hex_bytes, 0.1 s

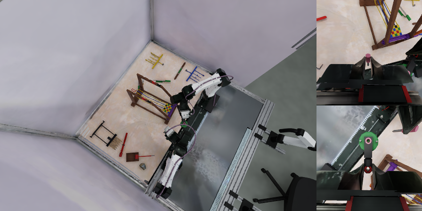R 195 1138 258, 9 71 -70, -99 1 -11, 25. L 81 1142 130, -53 54 65, 70 -16 70, 14. Camera 1298, 1 96 28, 100 -1 0

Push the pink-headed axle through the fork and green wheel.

800800800800800800FFF84088279274186B84FFFF
